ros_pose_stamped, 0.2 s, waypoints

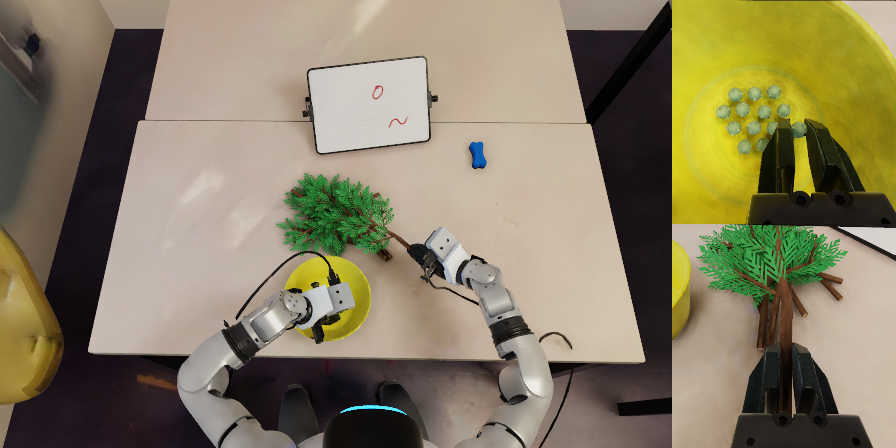R 408 -92 78, 52 71 -47, 80 -60 -2, 9. L 280 63 32, 16 -49 -86, -94 -33 1, 11. Camera 59 41 1008, 40 3 -92, 3 -100 -1
right_pose: {position: {x: 0.4085, y: -0.0924, z: 0.0782}, orientation: {x: -0.768, y: -0.379, z: -0.457, w: 0.239}}
right_gripper: {position: 0.0086}
left_pose: {position: {x: 0.2805, y: 0.0630, z: 0.0319}, orientation: {x: 0.788, y: -0.555, z: 0.214, w: 0.160}}
left_gripper: {position: 0.0106}

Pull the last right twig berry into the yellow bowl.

right_pose: {position: {x: 0.4381, y: -0.0474, z: 0.0601}, orientation: {x: -0.776, y: -0.360, z: -0.469, w: 0.221}}
right_gripper: {position: 0.0000}
left_pose: {position: {x: 0.2805, y: 0.0630, z: 0.0319}, orientation: {x: 0.789, y: -0.554, z: 0.214, w: 0.159}}
left_gripper: {position: 0.0099}
